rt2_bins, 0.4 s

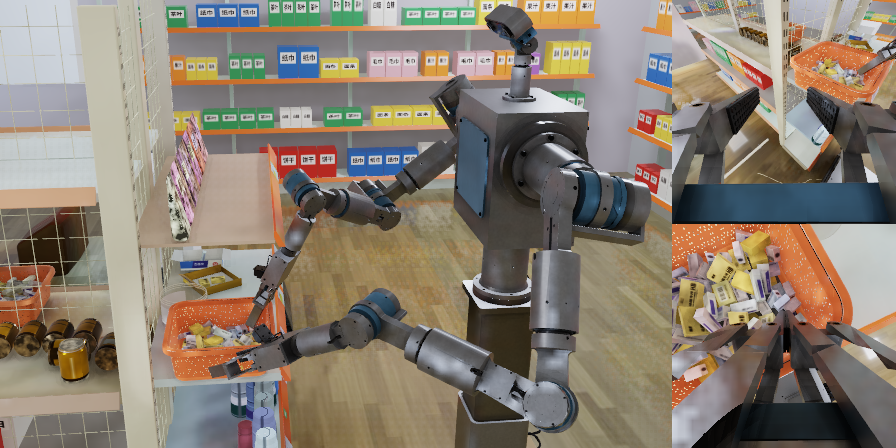R 560 -145 54, 41 -18 -89, -42 -91 -1, 0. L 602 211 148, 61 -61 -50, -71 -71 0, 62. Base. Camera 522 1461 886, -10 -93 -34, -99 10 0

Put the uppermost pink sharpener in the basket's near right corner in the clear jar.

0 128 124 129 130 128 129 255 128 128 128 128 128 128 86 128 128 128
